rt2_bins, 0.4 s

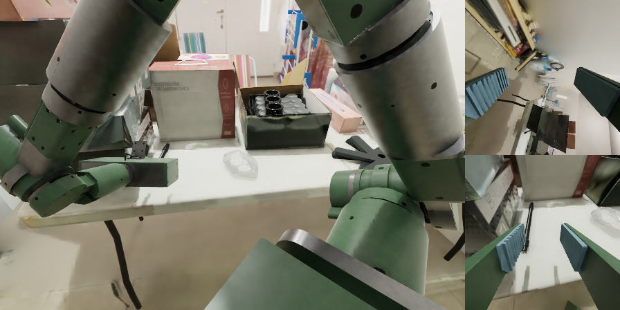R 523 -260 90, 52 -70 -49, -80 -60 0, 46. L 336 476 264, 94 1 -35, 35 2 94, 86. Base. Head -52 35. Camera 112 -43 402, 52 -64 -56, -78 -62 -1

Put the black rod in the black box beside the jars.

0 135 134 109 125 127 129 119 128 128 128 128 128 128 1 128 128 129 128 128
